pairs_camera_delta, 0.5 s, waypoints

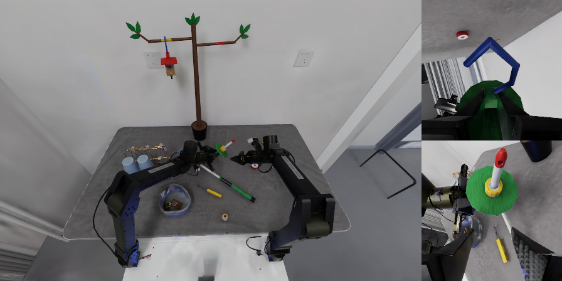R 119 89 806, -82 11 57, 57 4 82, 50. L 35 65 863, 79 -12 61, -44 -80 41, 16. Camera 880, 1 -68 -73

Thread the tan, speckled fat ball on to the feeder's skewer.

R: position x=-3 y=+59 z=-3 rotation rx=+5.1 ry=+2.6 rz=-9.8 grip=+6 | L: position x=+0 y=+0 z=+0 rotation rx=+0.0 ry=+0.1 rz=+0.0 grip=-16
